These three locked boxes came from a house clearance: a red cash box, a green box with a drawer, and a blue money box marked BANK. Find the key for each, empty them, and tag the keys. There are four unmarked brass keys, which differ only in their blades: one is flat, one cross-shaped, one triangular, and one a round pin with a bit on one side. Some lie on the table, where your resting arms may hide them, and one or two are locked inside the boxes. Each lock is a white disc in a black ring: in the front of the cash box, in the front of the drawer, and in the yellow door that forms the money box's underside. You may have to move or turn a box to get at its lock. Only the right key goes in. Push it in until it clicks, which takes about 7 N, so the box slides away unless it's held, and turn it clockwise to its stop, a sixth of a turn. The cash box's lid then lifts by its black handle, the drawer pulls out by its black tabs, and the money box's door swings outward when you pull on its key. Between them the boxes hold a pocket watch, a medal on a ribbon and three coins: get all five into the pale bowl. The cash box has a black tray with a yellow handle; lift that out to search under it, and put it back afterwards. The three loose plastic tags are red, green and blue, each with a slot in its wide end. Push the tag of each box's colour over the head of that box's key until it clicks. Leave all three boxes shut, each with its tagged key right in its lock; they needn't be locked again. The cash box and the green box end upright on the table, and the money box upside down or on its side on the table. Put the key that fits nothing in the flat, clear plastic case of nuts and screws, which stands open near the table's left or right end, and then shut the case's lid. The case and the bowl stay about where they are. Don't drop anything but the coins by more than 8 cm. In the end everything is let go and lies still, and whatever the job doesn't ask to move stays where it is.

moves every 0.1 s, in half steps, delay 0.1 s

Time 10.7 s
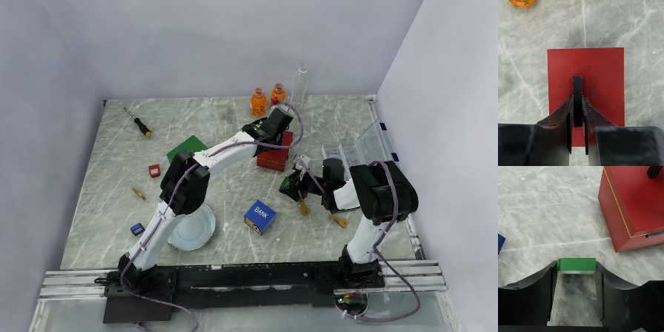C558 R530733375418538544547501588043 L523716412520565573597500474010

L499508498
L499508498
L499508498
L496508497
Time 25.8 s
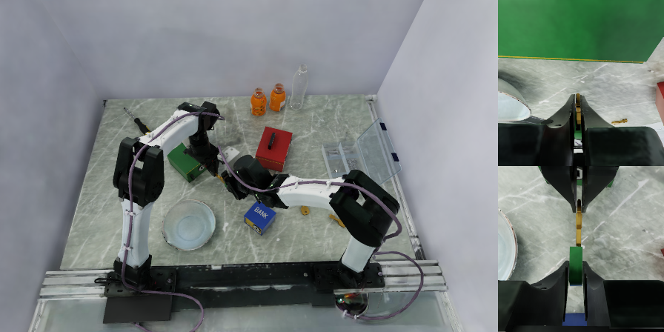C558 R485720366441562551566502575014 L470722380502600494566503575005

R498508505
R495504504
R495500507
R493498508
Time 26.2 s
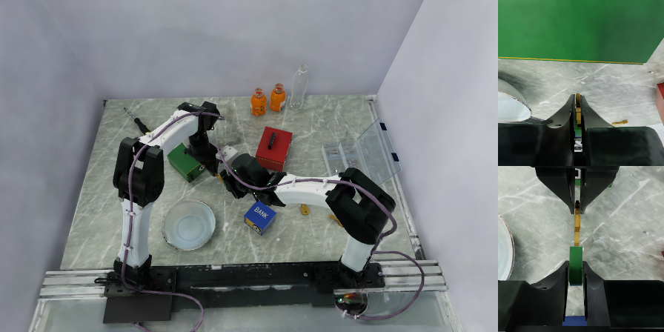C558 R484721367442564550566502575014 L470722380501600494567503575005

R494498505
R495496504
R497494504 L505500497
R497494504 L505500497
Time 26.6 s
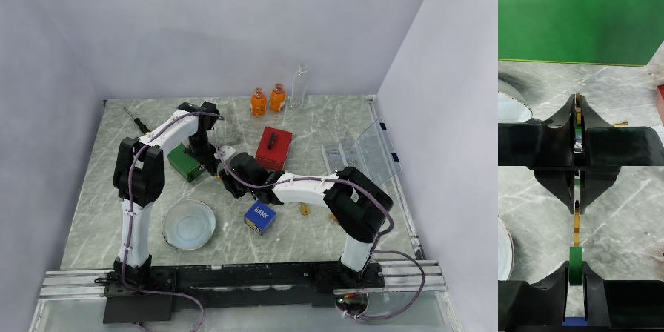C558 R483721368442565549566502575014 L469723380501600494566504575005

R498494505 L505498497
R498494505 L505498497
R497494504 L506498499
R498494505 L506498499
R497494504 L504498500
R497494504 L504498500
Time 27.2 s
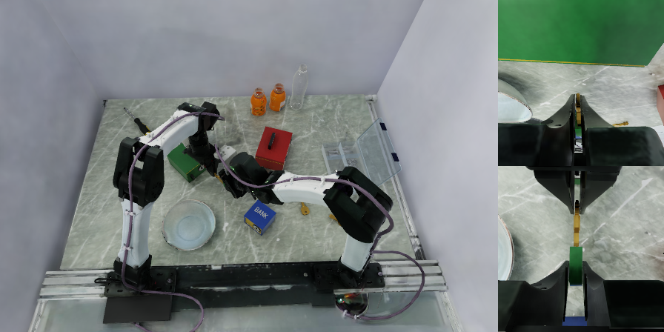C558 R483721368442565549566502575014 L469723380501600494566504575005

R497494504 L504498498
R497494504 L504498498
R496494502 L504498498
R483492515 L512498492
R470490526 L519498484
R470490526 L517498485
R474486520505500506490 L516498483
R491486504506500508490 L509494491
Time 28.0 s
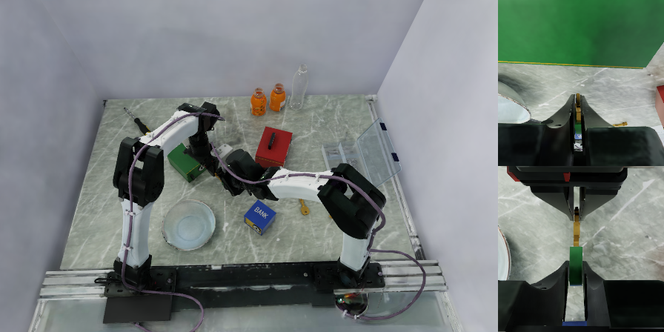C558 R482723370444568547566502575014 L469723380501600495566503575005

R498488496506500508490 L501492497
R498488496506500508490 L503492496
R498488496506500508490 L503492496
R498490496506500508490 L505492496
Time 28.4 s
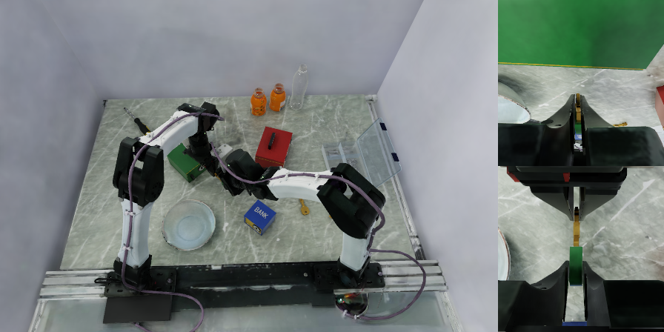C558 R482723370444568548566502575014 L469723381501600495566503575005

R498490496506500508490 L505494496
R500490496505500506490 L505492496
R500490496 L505494496
R501490497 L505494496
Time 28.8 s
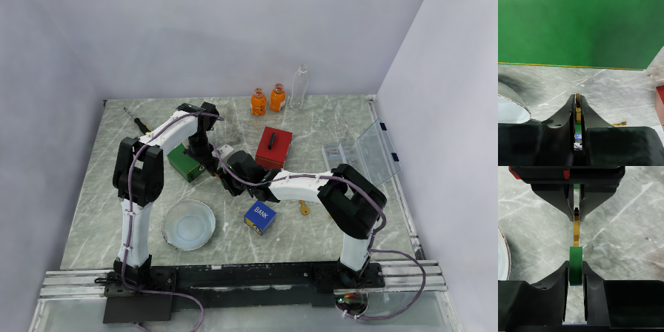C558 R482722370442565549566502575014 L470723380502600494566503575005

R499492498 L501494497
R498494501 L501496497
R498496501
hold
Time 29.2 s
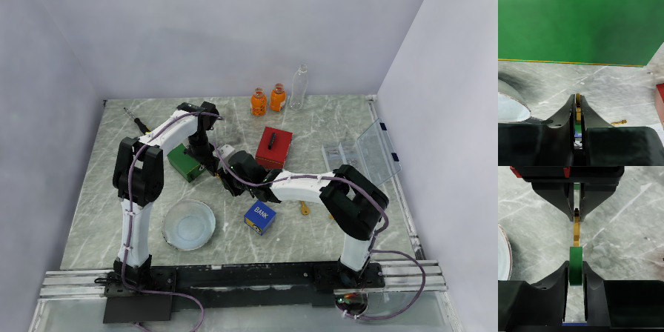C558 R482722369442565549566502575014 L470723380502600494566503575005

hold
R500498500 L501500497500500500528
R500500500 L499498498500500500528
L498476501501500502524
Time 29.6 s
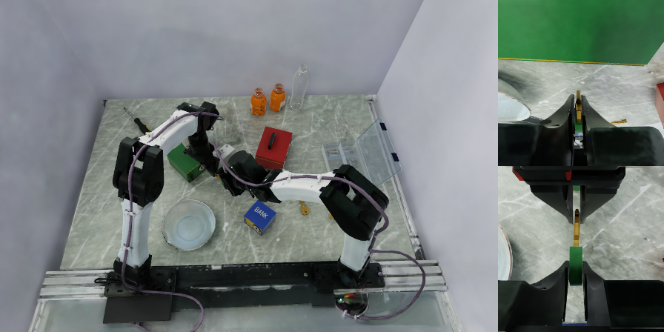C558 R481721370441563550566502575014 L471722379504600492566503575030

R505506496 L492456511
R511516490495500494490 L477434529511498504500
R512520488492498493490 L467424536513500503500
R496520478495504494490 L443438548513504500500
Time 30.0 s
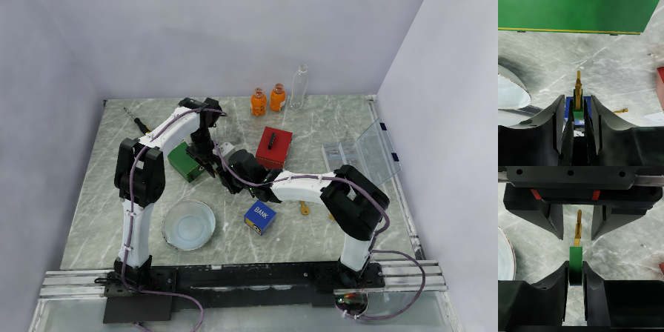C558 R480719371439561552566502575014 L473714379506600492568502573032

R481518465496510493490 L421452561516508497500
R472516460499512494490 L389476588521514492500
R469514464500514496490 L370492607526520489500
R484514486498514496490 L365510620531526487468
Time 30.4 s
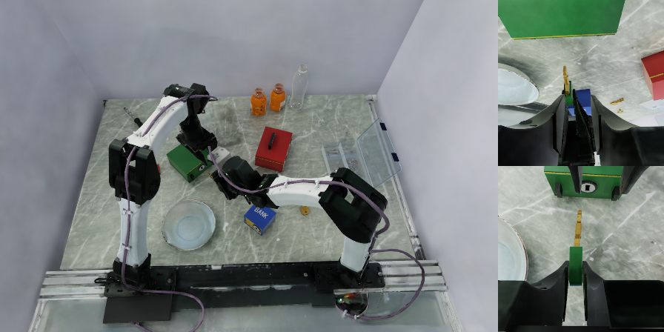C558 R476719364441561553567501574014 L463706387512599499572492569032

R495514503498512496490 L368530625533530486468
R502514513498510496490 L382550623531530487480
R499514512498506496490 L392556620533530486500
R498516510496506497490 L409556605532526489500
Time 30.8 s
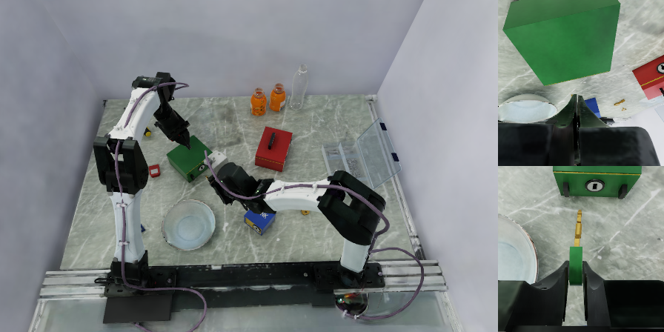C558 R476719363443561555569500572014 L446710401522597505578479559000

R497516508496504497490 L421552593531522491500
R499516507 L435544577526516494500
R500514504 L445538569523512497500
R504508503 L456528555520506499500
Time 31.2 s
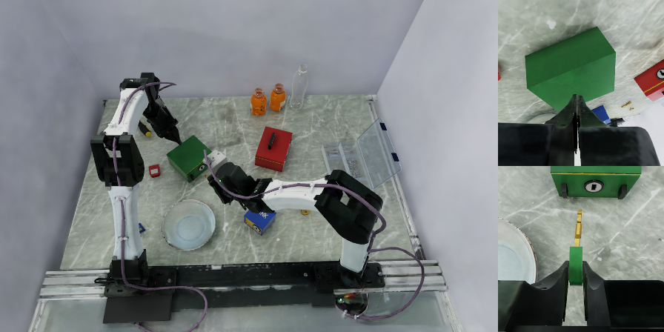C558 R475721364444562555570500571014 L439715408530595509581470549000

R502502504 L461522544517502503500
R502498504 L465516537513498505500
R502498504 L467516536513496505500
L466516535512496505500
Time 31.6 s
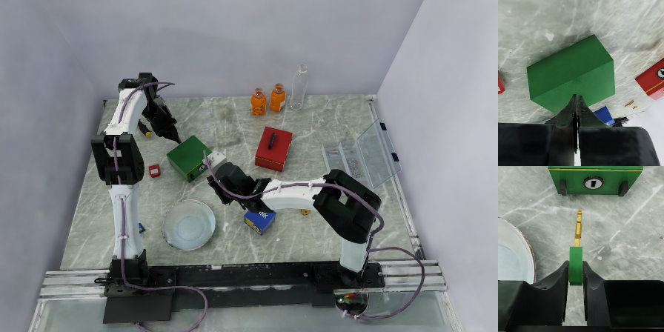C558 R475721364444562555570500571014 L439716410531594511583467546000

L465518533512494505500
L467518532510494506500
L475514526509496505500
L486510516505498506500
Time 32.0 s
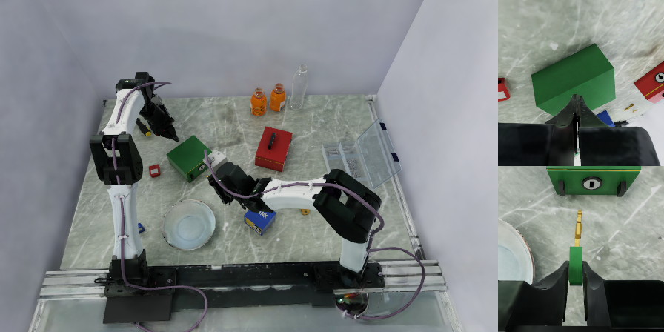C558 R475721364444562555571500571014 L435717413531594515582466547000

L495504507
hold
hold
L504498498
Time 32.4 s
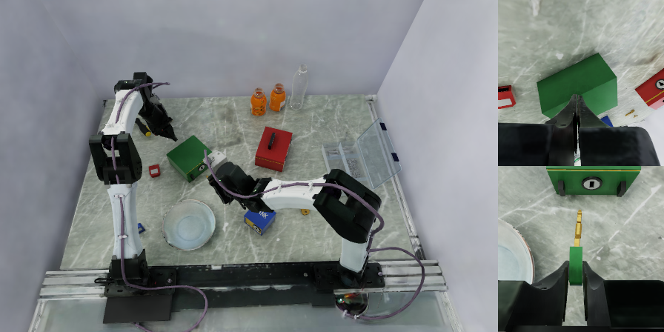C558 R475721364444562555571500571014 L434718414529594516582467547000

L503496496
L503496496
L503496496
L503496496
L501496497
L503496496
L501496497
R500512504 L503514496
R501524511 L505530496
R501532515 L505548496
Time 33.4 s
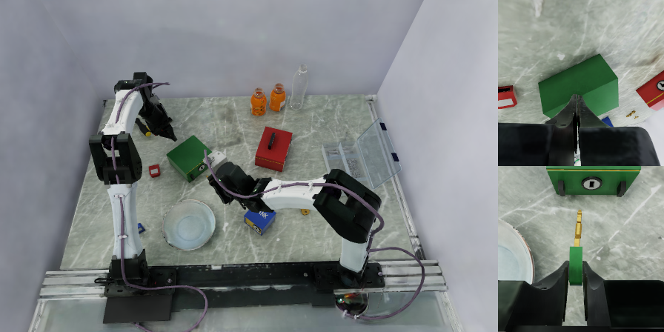C558 R475721365444562556571500571014 L434720414528595516582468547000

R503542514497498499490 L505552497501500497500
R502534508 L509534500505500497500
R501522502 L513518500508500498500
R501512497 L514502502508500498500
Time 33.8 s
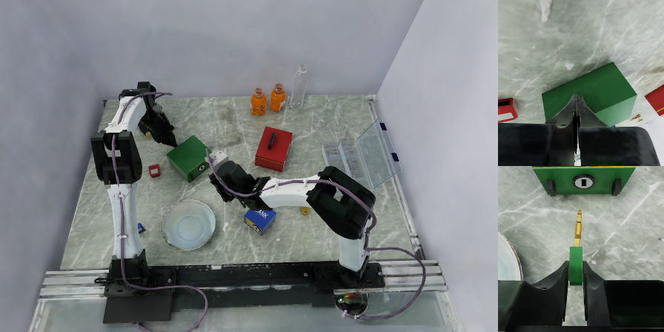C558 R476725368446563556572501569014 L434730411528595512582469548000

R501510497 L512484505510500497500
R503512496 L509472509511498499500
R502512495 L507472505510498497500
R502512495 L505476502508498498500
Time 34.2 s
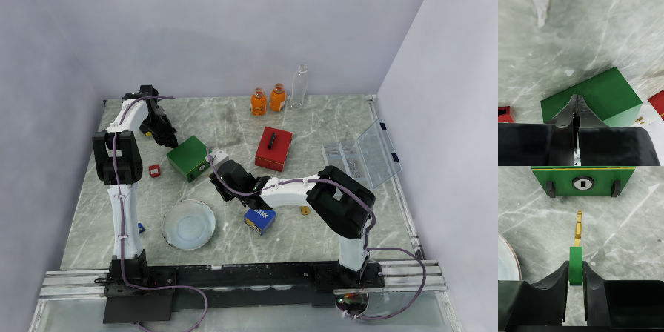C558 R476725368445562556572501570014 L435730412528595514583468547000

R501512493 L504480500
R503514492 L505482502
R503514492 L504486505
R504514494 L505496502
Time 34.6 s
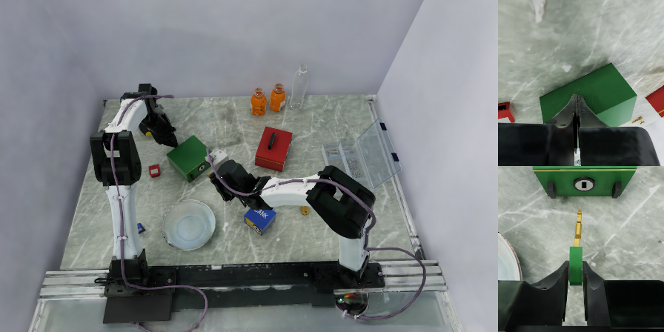C558 R476725368444562555571501571014 L435727412528594517583467546000

R503510496 L504502498
R501506497 L503504496
R500502500
hold
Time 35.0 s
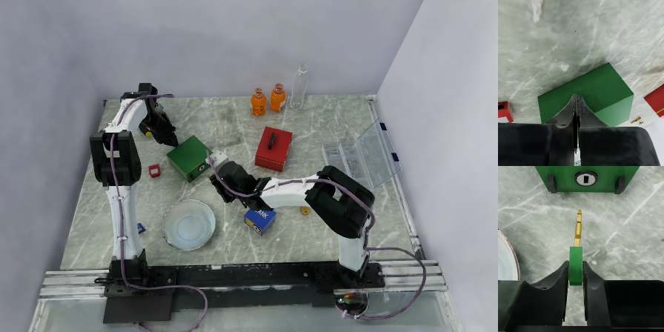C558 R476726367444563554570501571014 L435728412528594517582467546000

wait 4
R495502509501502502490
R493508517504502503490
R487506524
R485500528
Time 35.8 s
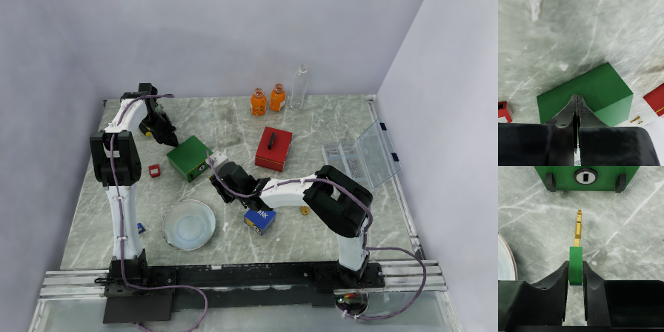C558 R476729368445563554570501571014 L436728412529594517582466546000

R481488529
R473474531505500506490
R468468531506498508490
R472470529505498506490
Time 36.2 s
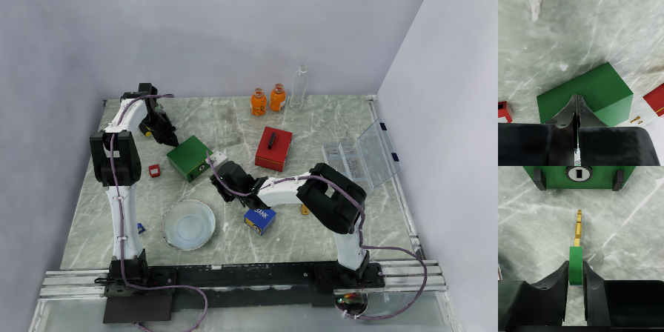C558 R475730371445563555571500571014 L436728412529594517582466546000

R475476526504498505490
R477480522
R477480520
R478480518
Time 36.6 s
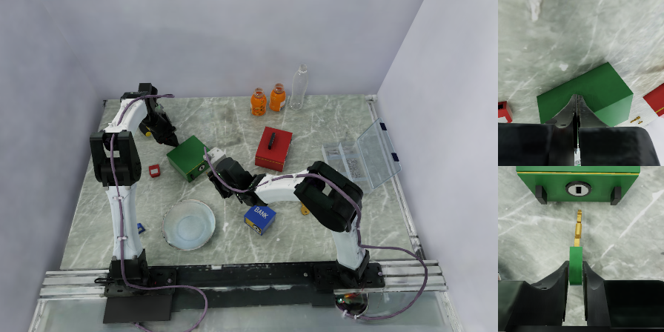C558 R473730373444562555570500571014 L436728412529594517582466546000

R480480519
R482482518
R486484516
R485486514
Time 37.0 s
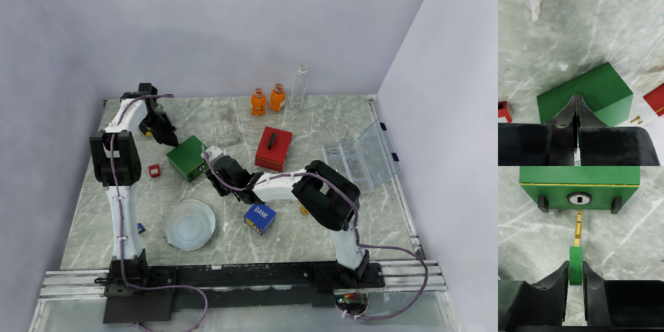C558 R471729375444561555570500571014 L436728412529594517582466546000

R486484513
R486482513
R487478511
R489476510
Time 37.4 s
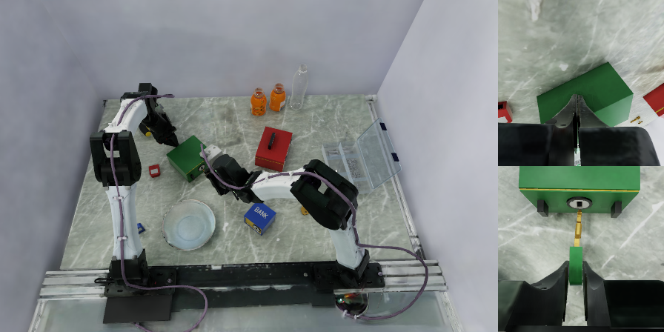C558 R471729376444562555570500571014 L436728412529594517582466546000

R489476510
R489474510
R489474510
R489476510
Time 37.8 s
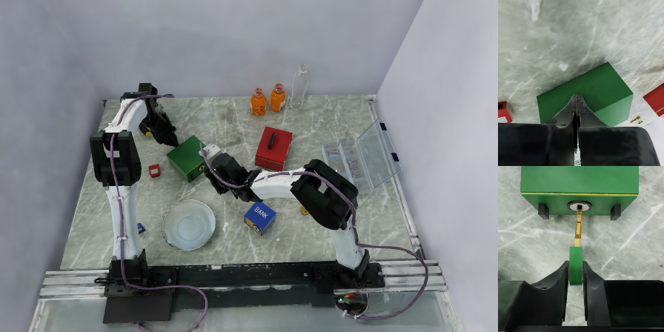C558 R470728376444562555570500571014 L436728412529594517582466546000

R491480509
R491480509
R491480509
R491480509
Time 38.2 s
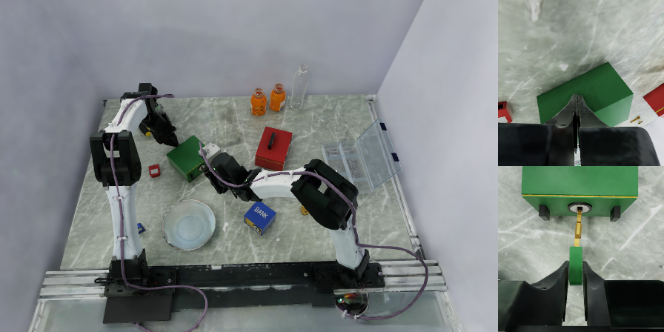C558 R470728376444562555570500571014 L436728412529594517582466546000

R493482508
R494488505
R494488505
R494490505
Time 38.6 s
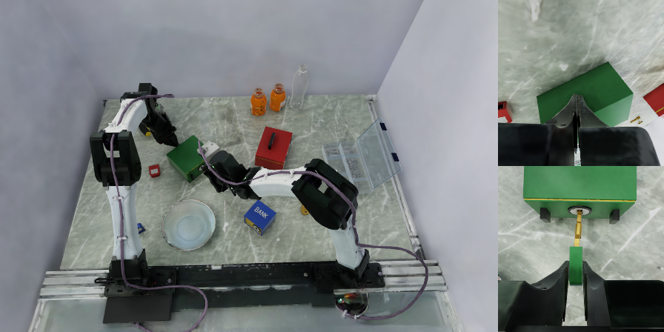C558 R470727377445563555570500571014 L436728412529594517582466546000

R495490504
R495492504
R497494504
R498496501
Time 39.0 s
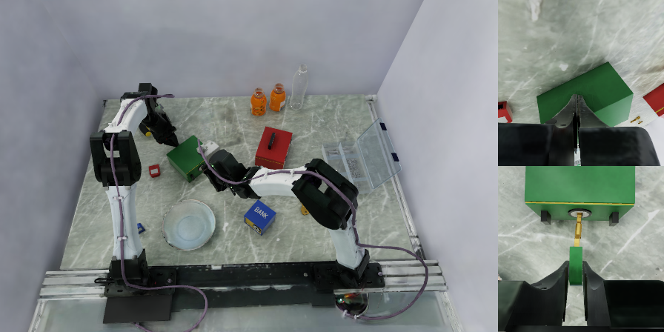C558 R469726377444562555570500571014 L436728412529594517582466546000

R499496503
R498496501
R498496501
R498496501
R498496501
R498496501
R498496501
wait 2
R497500504504502505490
R498504505507502510490
R498506505510502511490
R497508508512502512490
R481506525504502505490 L505500493
R465506542498502496490 L514500487
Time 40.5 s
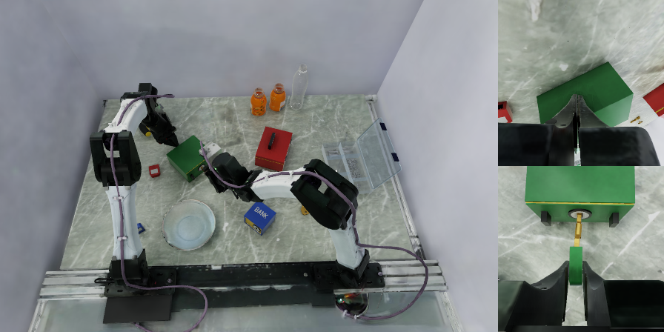C558 R469727377441557557570501571014 L436728412529594517582466546000

R466504539497502495490 L514500487
R477500529497502495490 L514494488
R499494507 L512494488494500496500
R513498494 L510496488488502495500
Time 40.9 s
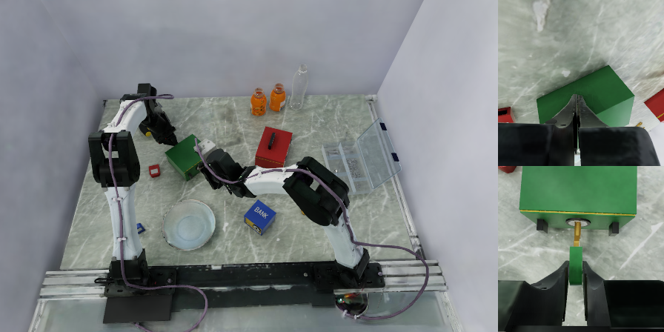C558 R465729381443559556570501571014 L434728414527594522582466545000

R513500494 L510496488488502495500
R511500495 L510496488490502494500
R511498495 L510506488491502495500
R511498495 L510512488491502495500
